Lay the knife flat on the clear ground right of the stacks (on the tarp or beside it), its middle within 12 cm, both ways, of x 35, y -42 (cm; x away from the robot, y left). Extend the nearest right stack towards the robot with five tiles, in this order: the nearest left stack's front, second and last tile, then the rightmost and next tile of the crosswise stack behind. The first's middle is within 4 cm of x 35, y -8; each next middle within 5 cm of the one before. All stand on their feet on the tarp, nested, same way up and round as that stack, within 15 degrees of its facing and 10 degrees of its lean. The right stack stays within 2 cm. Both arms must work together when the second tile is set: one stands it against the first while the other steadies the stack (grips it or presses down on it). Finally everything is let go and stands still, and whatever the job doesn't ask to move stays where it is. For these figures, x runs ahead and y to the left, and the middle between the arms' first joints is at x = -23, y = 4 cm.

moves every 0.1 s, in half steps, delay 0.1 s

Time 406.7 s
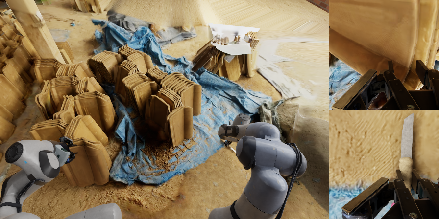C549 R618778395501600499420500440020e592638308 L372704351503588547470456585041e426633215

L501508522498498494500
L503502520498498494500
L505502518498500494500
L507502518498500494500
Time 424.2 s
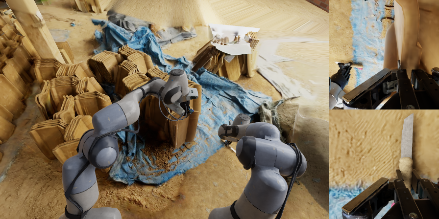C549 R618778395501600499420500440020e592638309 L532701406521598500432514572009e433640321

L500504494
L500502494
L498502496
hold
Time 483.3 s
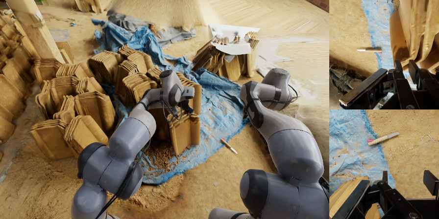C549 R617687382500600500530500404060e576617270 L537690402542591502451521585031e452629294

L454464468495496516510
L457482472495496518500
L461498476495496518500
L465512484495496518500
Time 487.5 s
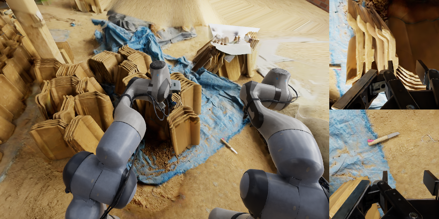C549 R617687382500600500530500404060e576617270 L501682410512597519430495571041e449625286

L351496518511470519500e480484465
L344494512511468519500e476484463
L340494506511468517500e474482463
L338496500511468515500e470482463
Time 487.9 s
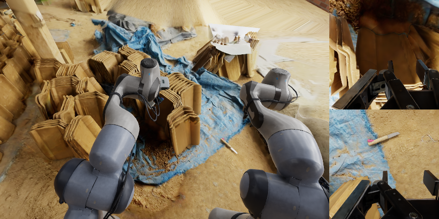C549 R617687382500600500530500404060e576617270 L478676415497596529421480558041e448623281

L334500496509468514500e466482464
L331506491507468514500e462482466
L331512485507468512500e458484468
L333520479505470510500e454484468
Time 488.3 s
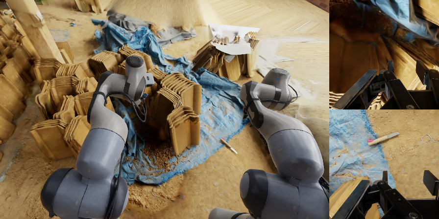C549 R617687382500600500530500404060e576617270 L449666416481591536415466540041e443620274

L336530474502470508500e452484470
L340542470500470506500e451486474
L346552468498472504500e449488479
L352564465498474502500e447488481
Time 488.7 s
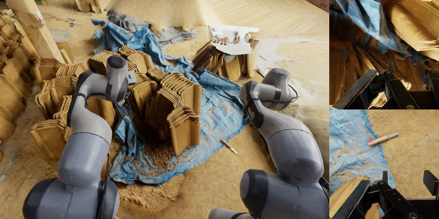C549 R617687382500600500530500404060e576617270 L426662413471588537412460526041e438618269

L360574463496476502500e445490485
L368584463494476502500e445492489
L378594460492478500500e448492493
L388600462490480501500e450494495
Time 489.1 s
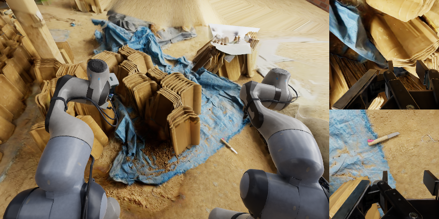C549 R617687382500600500530500404060e576617270 L399663407464586535410458510041e430617265

L398606461490482501500e452496496
L408610461488484501500e454496498
L418614460488486501500e456498500
L430614462488488501500e458498502
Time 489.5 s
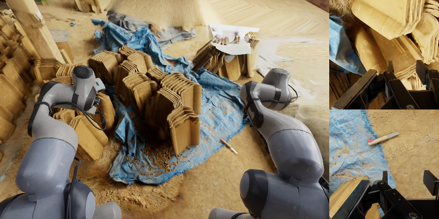C549 R617687382500600500530500404060e576617270 L383669403460586531410457503041e424616263

L440614463488490499500e462500504
L450612464486492499500e466500506
L460608466486492499500e470500510
L468602470486494501500e474500509
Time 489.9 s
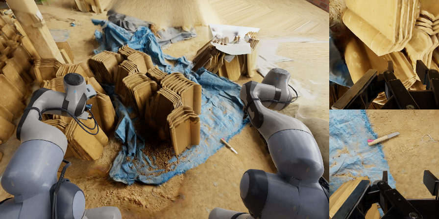C549 R617687382500600500530500404060e576617270 L369678397459587525409458497041e418616262

L479596473488496501500e481500511
L489590477488498501500e485500511
L495582480488498501500e489500511
L503572484490500503500e493500510
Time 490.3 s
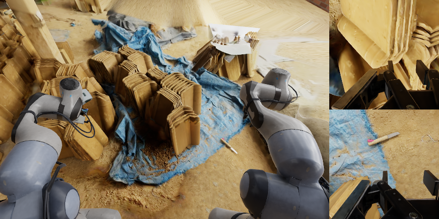C549 R617687382500600500530500404060e576617270 L364683394458588523409458495041e415616262

L511562489490502503500e497500512
L516558491490502503500
L518556491490502501500
L516556491492502500500
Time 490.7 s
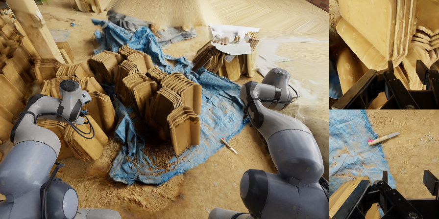C549 R617687382500600500530500404060e576617270 L363685394458588522409458494041e414616262

L516556491490502501500
L512548493492502502500
L508532498
L504514500
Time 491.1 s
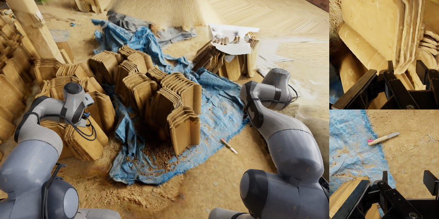C549 R617687382500600500530500404060e576617270 L365692393458589519410458497041e414616263

hold
L498494500
L498492500
L498492498
L498492498
L498492498
L498492498
L498494498
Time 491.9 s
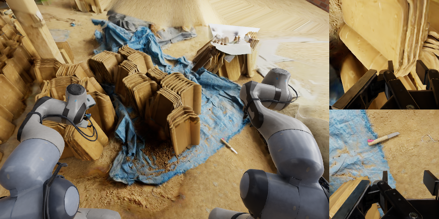C549 R617687382500600500530500405060e576617270 L365692393458589519410457497041e414616264

L500496496
L500498496
hold
hold
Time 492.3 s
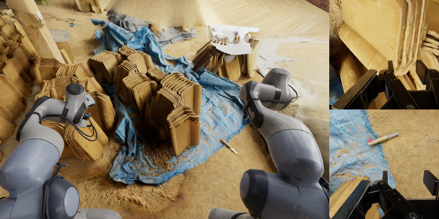C549 R617687382500600500530500405060e576617270 L365692393457588519410457497041e414616264

hold
hold
hold
hold
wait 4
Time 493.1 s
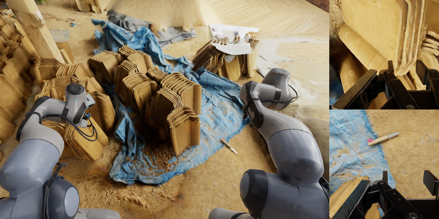C549 R617687382500600500530500405060e576617270 L365692393457588519410457497041e414616264

hold
L500506500
L498510500
L496524500500500504500
L492536500
L492548502500500508500
L490558507502498508500
L491558510502498508500
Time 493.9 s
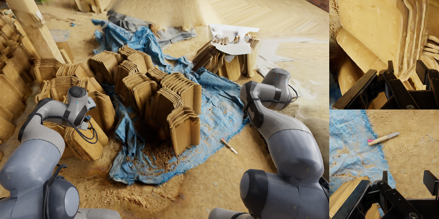C549 R617687382500600500530500405060e576617270 L363696391455587518411454498041e414616264

L491556514502498508500
L491548516502500506500
L493540516
L495532516
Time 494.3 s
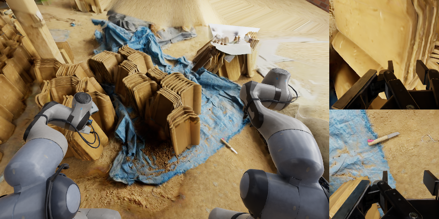C549 R617687382500600500530500405060e576617270 L362703391451585517413450497041e414616265

L495524516
L497522516
L497520516
L499522516
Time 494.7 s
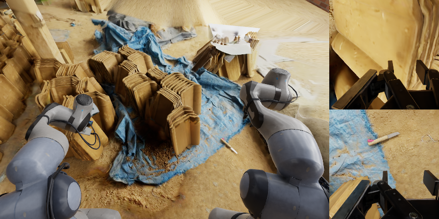C549 R617687382500600500530500405060e576617270 L362705391451585517413450498041e414616266

L501524514
L503526514
L507526514
L525520513
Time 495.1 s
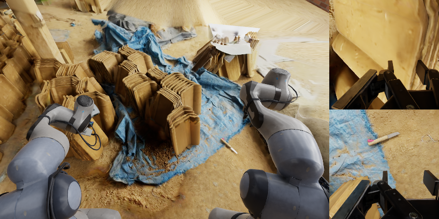C549 R617687382500600500530500405060e576617270 L363707390450585517413450498041e414616267

L543516512
L566514507
L584512500
L594510493
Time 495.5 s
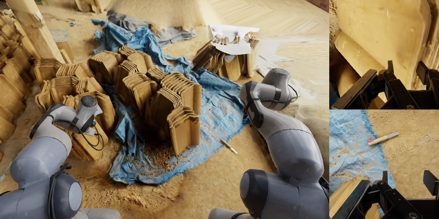C549 R617687382500600500530500405060e576617270 L369707392450584518414449497041e415616266

L597506487
L591504485
L585506484
L565498487
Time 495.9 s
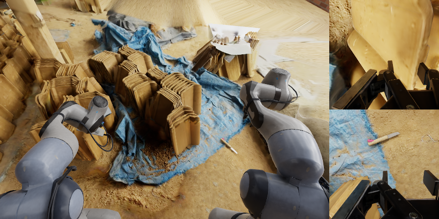C549 R617687382500600500530500405060e576617270 L381707391449584518415448498041e417616265

L548492490
L526482493502496494500
L512476493502496494500
L496480496501496490500
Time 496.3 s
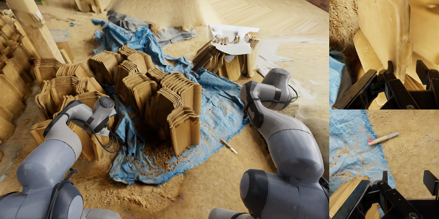C549 R617687382500600500530500405060e576617270 L386705390448584519415448498041e417616263

L482484499501496484500
L476498501501498472500
L472506505500500466500
L476508509500502468500
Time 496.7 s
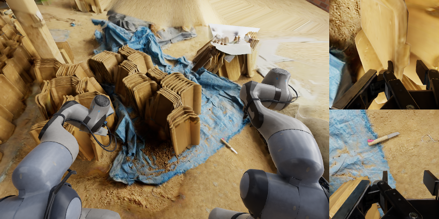C549 R617687382500600500530500405060e576617270 L383704389455587518411455496041e416616261

L484512509502502468493
L497514510502502466493
L505512514502502468493
L507512514504502464493
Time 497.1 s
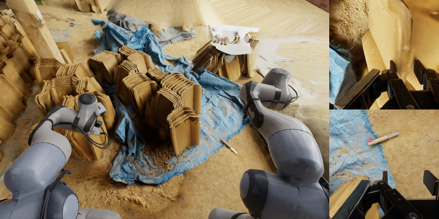C549 R617687382500600500530500405060e576617270 L380706388466592518406466495034e414616261

L509514516504502460494
L507512518504502460488
L503508518504502464494
L501504522505502476491
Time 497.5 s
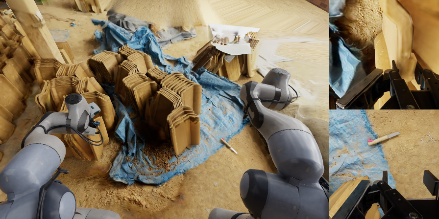C549 R617687382500600500530500405060e576617270 L381709387483597518401483495025e413617261

L503500524505502486500
L507500526503502490500
L509498526504502492500
L507498526504502492500
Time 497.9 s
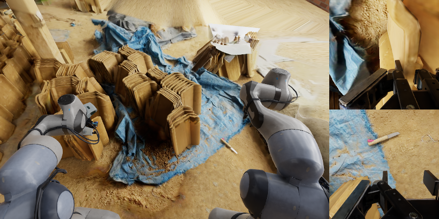C549 R617687382500600500530500405060e576617270 L380709387489598519401489495019e411617261

L503498524504502494500
L501500522
L499502516
L499504512
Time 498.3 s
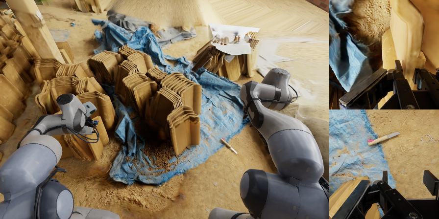C549 R617687382500600500530500405060e576617270 L381709389491598520400492496019e411617262

L498504506
L498502502500500500482
L500500498500500500482
L500498496500500500483
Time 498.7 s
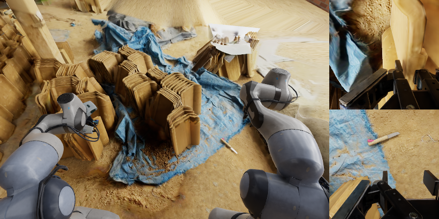C549 R617687382500600500530500405060e576617270 L381709390491598520400492496009e411617263

L502498496500500500492
L502498496500500500492
L502498496500500500492
L502498496
L502498496
L502498496
L502498496
L502498496
L502498496
L502498496
L502498496
L502498496
L502498496
L502498496
L502498496
L502498496
L500498496
L500498496
L500498496
L502498496
L500498496
L500498496
L500498496
L498498498
